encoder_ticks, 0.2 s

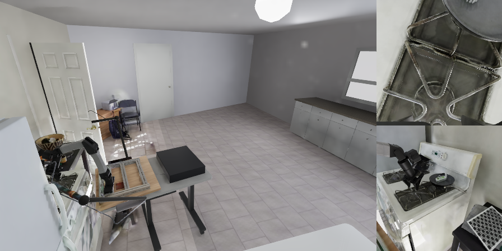R joints -6 102 89 -54 -9 -24, 383 -34 75, 40 11 -91, 33 -95 3, 73. Camera -344 1457 1047, -23 -90 -38, -97 25 0
1978,3211,3057,1437,1950,1777,73

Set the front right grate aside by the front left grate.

1981,3216,3054,1423,1953,1779,74
